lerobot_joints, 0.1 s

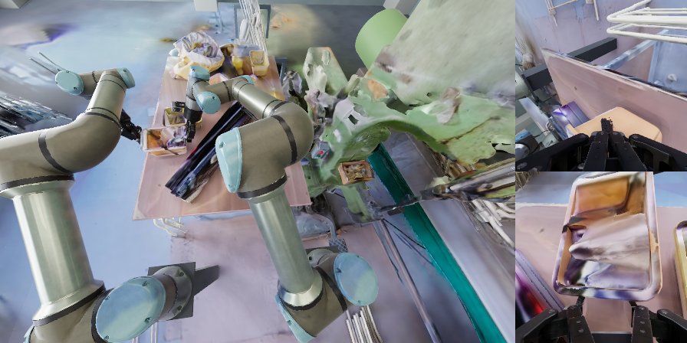R joints 111 -36 57 -106 -64 102, 638 250 85, -24 39 -89, 97 19 -17, 50. L joints 104 -24 34 -50 -112 108, 616 464 81, -61 -53 -59, 74 -10 -67, 0. Camera 77 -2 772, 44 -9 -89, -10 -99 5
{"right_j1.pos": 111.2, "right_j2.pos": -36.0, "right_j3.pos": 56.7, "right_j4.pos": -105.6, "right_j5.pos": -63.5, "right_j6.pos": 102.1, "right_grip.pos": 57, "left_j1.pos": 103.8, "left_j2.pos": -23.6, "left_j3.pos": 34.4, "left_j4.pos": -50.3, "left_j5.pos": -111.7, "left_j6.pos": 108.2, "left_grip.pos": 0}

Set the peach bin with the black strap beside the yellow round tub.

{"right_j1.pos": 110.7, "right_j2.pos": -36.5, "right_j3.pos": 57.7, "right_j4.pos": -105.8, "right_j5.pos": -63.5, "right_j6.pos": 101.4, "right_grip.pos": 57, "left_j1.pos": 104.3, "left_j2.pos": -23.0, "left_j3.pos": 33.3, "left_j4.pos": -49.4, "left_j5.pos": -111.3, "left_j6.pos": 108.8, "left_grip.pos": 0}
